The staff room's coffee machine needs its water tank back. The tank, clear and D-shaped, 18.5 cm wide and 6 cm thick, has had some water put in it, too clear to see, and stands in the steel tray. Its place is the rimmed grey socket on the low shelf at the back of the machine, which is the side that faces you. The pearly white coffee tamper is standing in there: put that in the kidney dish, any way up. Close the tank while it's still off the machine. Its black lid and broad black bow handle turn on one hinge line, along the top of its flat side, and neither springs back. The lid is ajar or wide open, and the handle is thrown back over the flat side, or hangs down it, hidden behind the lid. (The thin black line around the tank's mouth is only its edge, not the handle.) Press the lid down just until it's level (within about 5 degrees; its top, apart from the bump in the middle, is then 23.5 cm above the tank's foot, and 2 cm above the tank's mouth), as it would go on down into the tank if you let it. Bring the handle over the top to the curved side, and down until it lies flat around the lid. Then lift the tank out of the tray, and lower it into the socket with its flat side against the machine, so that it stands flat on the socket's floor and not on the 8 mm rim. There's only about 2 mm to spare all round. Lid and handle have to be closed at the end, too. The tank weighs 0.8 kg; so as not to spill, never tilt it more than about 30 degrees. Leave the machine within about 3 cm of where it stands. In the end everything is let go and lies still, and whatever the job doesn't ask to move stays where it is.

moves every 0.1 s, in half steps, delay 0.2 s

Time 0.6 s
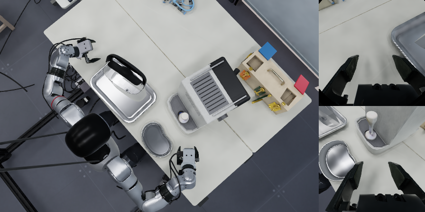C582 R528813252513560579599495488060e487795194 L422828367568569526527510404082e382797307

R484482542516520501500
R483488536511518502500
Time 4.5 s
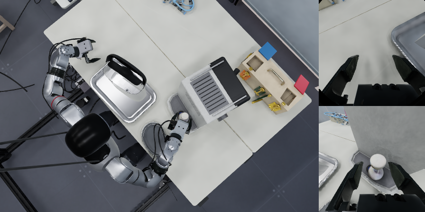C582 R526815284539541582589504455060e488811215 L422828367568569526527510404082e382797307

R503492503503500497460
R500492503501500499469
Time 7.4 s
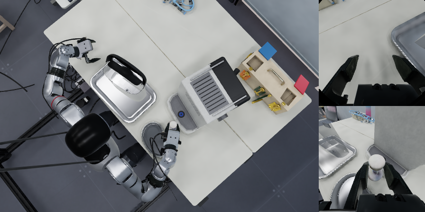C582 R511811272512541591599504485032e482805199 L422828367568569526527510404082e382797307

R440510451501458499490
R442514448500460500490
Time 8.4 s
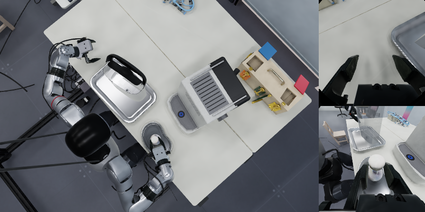C582 R491817258472538588595500530032e471801189 L422828367568569526527510404082e382797307

R494524489496502507490
R494524492496504507490
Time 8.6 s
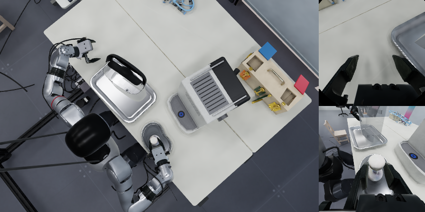C582 R491818257471538588595499532032e470802189 L422828367568569526527510404082e382797307

R494526492498504509490
R494526492498504509490
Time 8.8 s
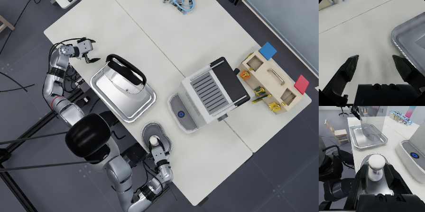C582 R491819257471539588595499532032e470802189 L422828367568569526527510404082e382797307

R494528489496502507490
R494522492496502507490
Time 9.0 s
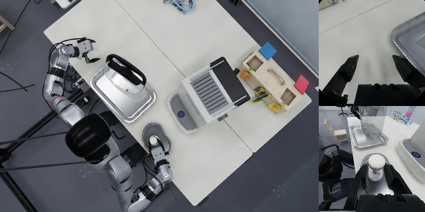C582 R490821257471538588595499531032e469803189 L422828367568569526527510404082e382797307

R494516492496502507490
R495510493498504509490
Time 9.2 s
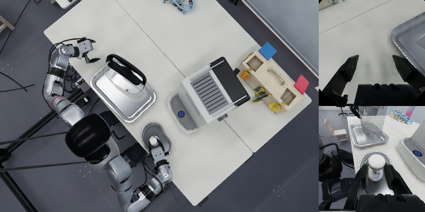C582 R490822257471539588595499532032e469803189 L422828367568569526527510404082e382797307

R495508493498504509490
R495508493498504509490
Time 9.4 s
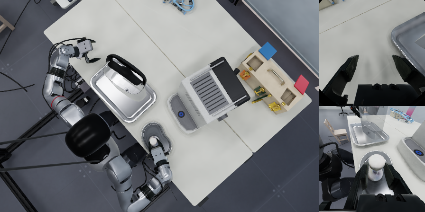C582 R490822257471539588595499532032e469803190 L422828367568569526527510404082e382797307

R495508493496502507490
R497506494496502507490
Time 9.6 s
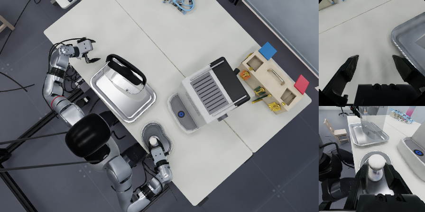C582 R490823257471539588595499531032e469803189 L422828367568569526527510404082e382797307

R497504497497502506490
hold
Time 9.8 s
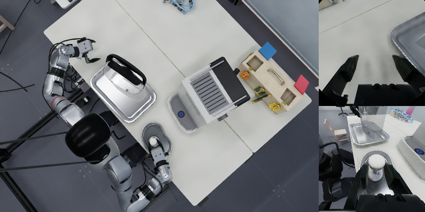C582 R490823256471539587595502531032e468803189 L422828367568569526527510404082e382797307

hold
hold
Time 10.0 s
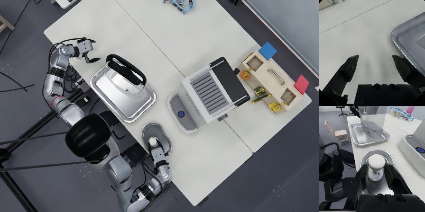C582 R490823256471539587595503530032e468803189 L422828367568569526527510404082e382797307

hold
R500500500500500500540 L508476494499504486460
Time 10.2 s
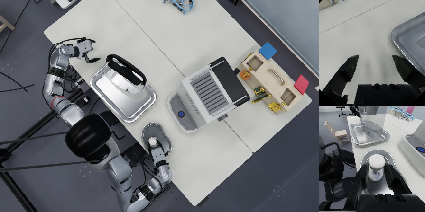C582 R490823256471539587595503530032e468803189 L422828367568569526527510404082e382797307

R500500500500500500540 L516454488500508470460
R501502499500500500540 L522434485499510456460
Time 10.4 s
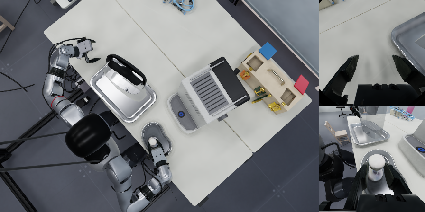C582 R490823256471538588595503530047e468803189 L423827366570567525526509404060e382798307

R501502499499500499524 L523428483499510453460
R499468510500500500509 L520428483499510453462
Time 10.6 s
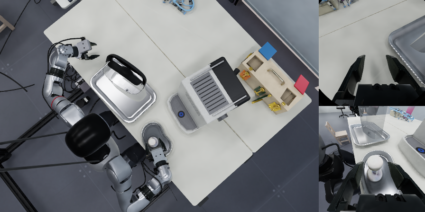C582 R490823256471538588595503531075e468803189 L425821365579557523524505403031e382798307

R498434520 L522428482499510453477
R490420547506496503500 L524430479501514455500
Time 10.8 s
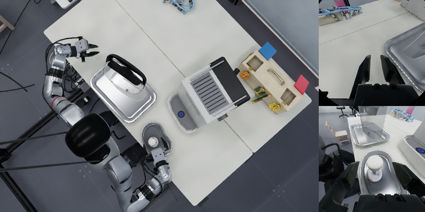C582 R490820257470539587595503531081e470802189 L426816364586547520522501403003e382799306

R486430569510492507500 L527434476499516456500
R481456580513490509500 L527446476500520462500
